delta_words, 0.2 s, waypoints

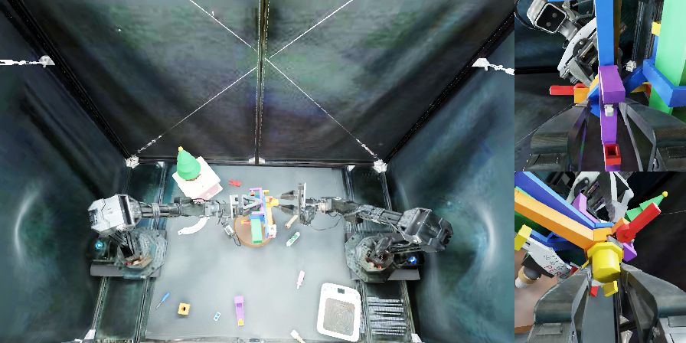R 94 1029 374, -98 16 9, -4 -69 72, 25. L 31 1023 364, 99 5 9, -5 100 -2, 26. Camera 1256, 2 90 44, 100 -2 0

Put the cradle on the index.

R right 0 tipaway 0 close 25 L left 4 down 3 away 4 ccw 1 close 2
